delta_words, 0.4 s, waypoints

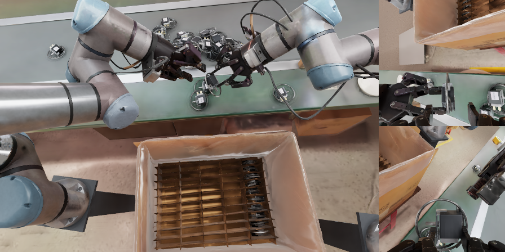R 56 536 371, -70 71 -4, -52 -47 71, 38. L -10 491 361, 70 71 4, -71 70 -5, 52. Camera 737, -6 93 36, 100 6 0

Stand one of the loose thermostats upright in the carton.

R right 0 tipaway 0 close 38 L right 28 down 27 near 1 tipnear 2 ccw 2 tipleft 3 open 1
